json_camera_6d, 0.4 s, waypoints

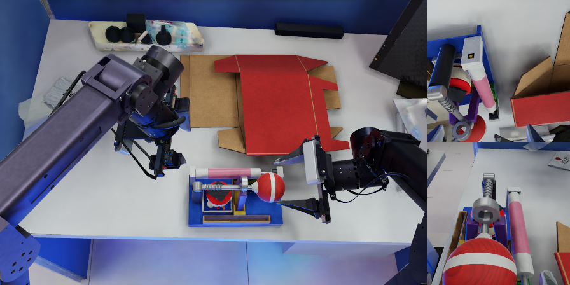R 134 79 803, -95 14 27, -1 -91 42, 79. L -56 3 769, 35 38 85, 10 -92 37, 64. Camera 868, 5 -43 -90
{"right": {"position": [0.134, 0.079, 0.803], "rotation": [-0.305, -0.393, -0.867, -0.013, -0.909, 0.417], "gripper": 0.079}, "left": {"position": [-0.056, 0.003, 0.769], "rotation": [-0.931, 0.051, 0.361, 0.095, -0.922, 0.375], "gripper": 0.064}}

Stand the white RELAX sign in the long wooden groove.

{"right": {"position": [0.154, 0.062, 0.768], "rotation": [-0.353, -0.341, -0.871, 0.006, -0.932, 0.363], "gripper": 0.080}, "left": {"position": [-0.105, -0.027, 0.783], "rotation": [-0.958, -0.068, 0.277, 0.167, -0.920, 0.354], "gripper": 0.072}}
